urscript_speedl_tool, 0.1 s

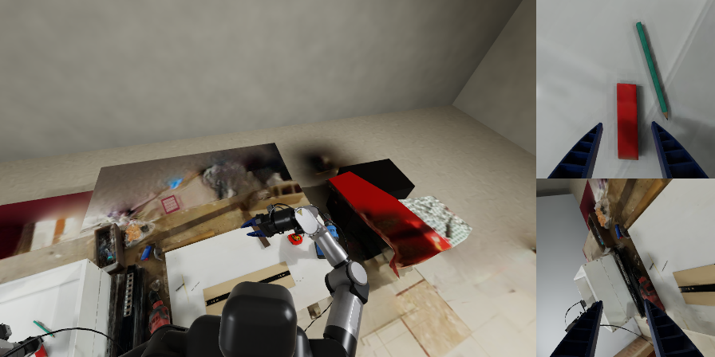R -66 882 514, -84 54 7, 52 83 -20, 44. L -837 1074 115, -31 91 26, 64 -1 77, 51. Camera 1229, 3 73 69, 100 -3 0

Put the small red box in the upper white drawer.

speedl(in_tool([0.000, 0.000, 0.000, 0.00, 0.00, 0.00]), a=5) # right
rq_move(142) # right
speedl(in_tool([0.078, 0.002, -0.175, 0.04, 0.04, -0.02]), a=5) # left
rq_move(94) # left
